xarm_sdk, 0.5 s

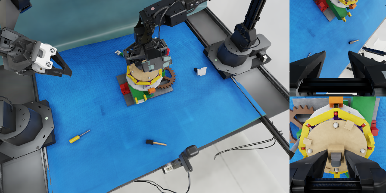R 31 -29 137, 0 0 -100, 3 100 0, 28. L -23 227 298, -6 -58 -81, -57 -64 51, 40. Camera -331 135 646, 42 -20 -89, -39 -92 2
right.set_servo_cartesian([30.8, -28.6, 137.5, -179.9, 0.0, 178.3])
right.set_gripper_position(367)
left.set_servo_cartesian([-22.9, 226.8, 297.8, 147.9, -17.0, -31.2])
left.set_gripper_position(524)

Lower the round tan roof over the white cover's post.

right.set_servo_cartesian([30.9, -28.3, 131.4, -179.9, 0.0, 178.3])
right.set_gripper_position(0)
left.set_servo_cartesian([-22.9, 226.6, 298.0, 147.9, -17.1, -31.2])
left.set_gripper_position(533)
